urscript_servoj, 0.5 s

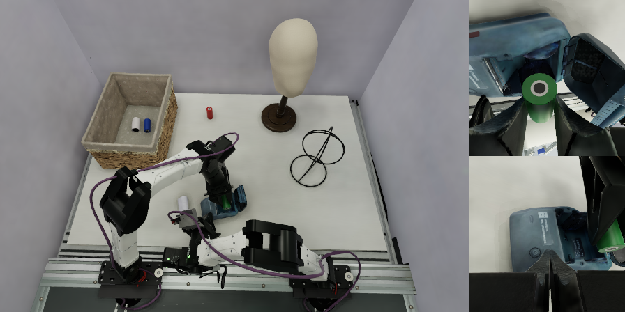R joints 86 124 76 -35 79 56, 183 61 57, 98 -3 -20, 6 -90 44, 0. L joints -42 110 84 -57 16 -54, 225 5 76, -8 -27 -96, 20 -95 25, 26. Camera -134 -28 991, 51 1 -86, 2 -100 0
servoj([1.5036, 2.1661, 1.3269, -0.6128, 1.3799, 0.9761]) # right
rq_move(255) # right
servoj([-0.7288, 1.9253, 1.4740, -0.9895, 0.2718, -0.9373]) # left
rq_move(187) # left

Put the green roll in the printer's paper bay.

servoj([1.4945, 2.1954, 1.3171, -0.6100, 1.2738, 0.9819]) # right
servoj([-0.7278, 2.0135, 1.4685, -0.9633, 0.2654, -0.9359]) # left
rq_move(229) # left
